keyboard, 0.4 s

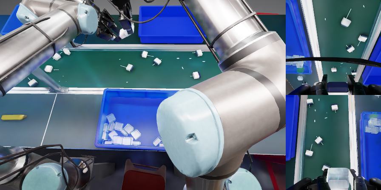R -57 420 496, 18 98 -1, -2 -1 -100, 44. L -116 462 498, 64 77 -1, 2 0 100, 43. Camera 765, -1 91 41, 100 1 0

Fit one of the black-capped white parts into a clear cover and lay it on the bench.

R> x40 L> d4 r2 x40
